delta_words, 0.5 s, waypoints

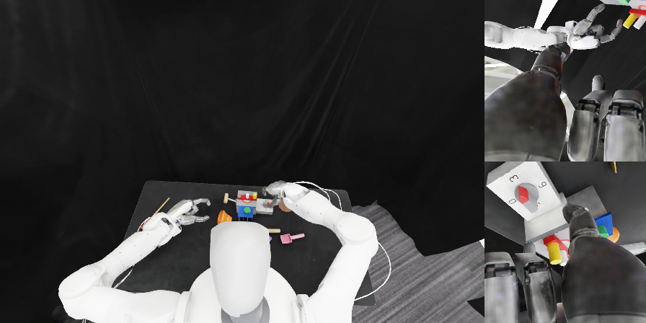R 137 1091 649, -23 97 1, 21 7 -98, 57, tips -40 -61 204, -39 -129 203, -19 -75 100, -1 -79 94, 18 -86 82. L -155 984 529, 91 41 8, 1 -21 98, 48, tips -48 67 200, -47 125 199, -27 76 99, -7 78 93, 13 87 85. Camera 1209, 0 77 64, 100 0 0

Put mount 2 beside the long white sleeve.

R left 71 up 19 near 52 tipaway 2 ccw 11 tipright 20 close 7t501497500i501502500 L right 0 tipaway 0 open 2t500500500i500500500
